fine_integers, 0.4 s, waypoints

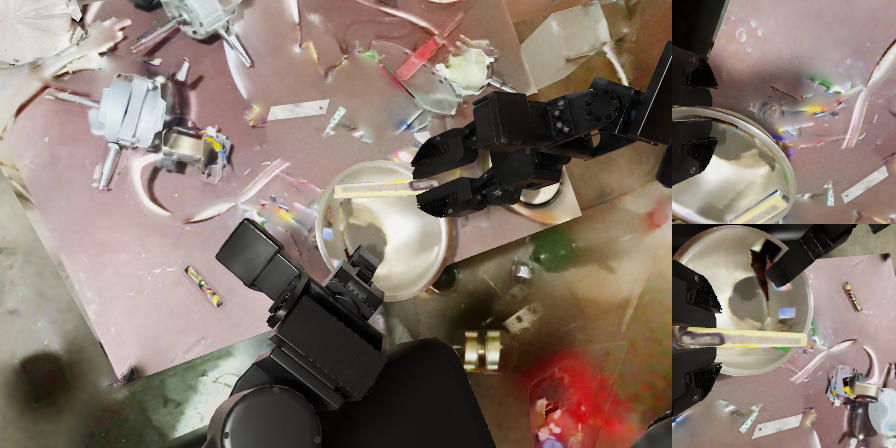R 311 -211 109, 12 47 -88, 97 -25 0, 18. L 248 -95 60, 24 -41 -88, 44 -76 48, 12. Camera 209 140 863, 12 -29 -95, -38 -90 23
31139,-21092,10916,-21942,-17024,-5662,1821,24757,-9521,5952,25660,6820,1739,1237

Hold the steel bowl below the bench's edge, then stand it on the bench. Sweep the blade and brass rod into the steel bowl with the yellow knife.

39082,-24904,9598,-21151,-19448,-4446,0,12175,-4688,4124,26208,4009,975,0
